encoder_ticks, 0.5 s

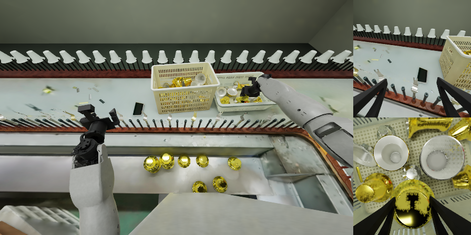R joints -52 -48 59 59 -93 -54 -26, 757 -470 307, 36 -5 -93, -16 -99 -1, 59. L joints -21 7 23 -137 16 44 -3, 458 409 510, 94 23 -26, 24 -97 0, 90. Torso joints -156. Base. Head 0 58. Camera 160 61 944, 53 0 -85, 0 -100 0
1453,1503,2717,2717,991,1435,1754,59,1813,2127,2305,491,2235,2551,2015,90,-156,0,0,2048,2048,2709

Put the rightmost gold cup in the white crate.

1380,1546,2862,2588,974,1441,1842,40,1813,2127,2305,491,2235,2551,2015,89,-156,0,0,2048,2048,2709
